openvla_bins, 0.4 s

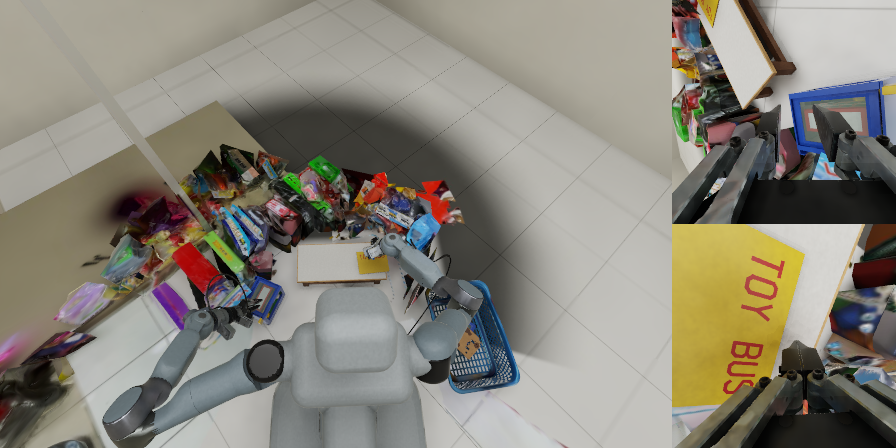R 180 120 1633, -18 11 98, -41 -91 2, 0. L -325 336 1371, 50 -6 86, -43 85 31, 30. Camera 1647, -1 -47 -88

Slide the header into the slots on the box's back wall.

128 128 128 128 128 128 0 153 101 116 147 160 143 77
